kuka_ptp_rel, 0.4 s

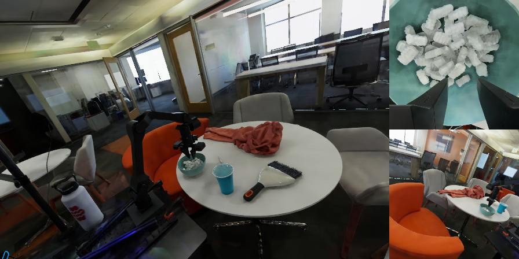R joints 5 110 82 -66 0 -17, 336 26 99, -7 -1 -100, 36 -93 -2, 27. Camera -70 -669 589, 53 76 -38, 73 -63 -25

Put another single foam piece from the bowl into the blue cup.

PTP_REL {A1 -0.22, A2 -1.58, A3 -1.82, A4 -0.43, A5 0.75, A6 -8.67}
GRIP(32.6)
